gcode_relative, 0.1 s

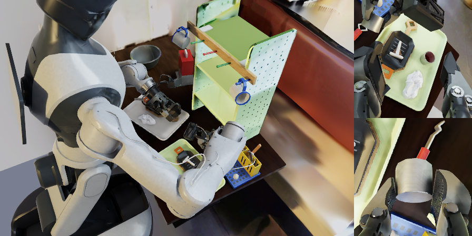R 396 -176 94, -3 58 -81, 77 53 36, 40. L 296 -85 227, 32 -84 -43, -73 -51 46, 59. Camera -40 -735 1077, 31 57 -76, 88 -47 0

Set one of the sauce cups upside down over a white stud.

T1 G91 G1 X1.7 Y-4.2 Z0.1 A-1.0 B-0.5 C0.1 S0.0
T2 G91 G1 X0.7 Y-3.7 Z2.5 A0.8 B-0.2 C-0.6 S60.4
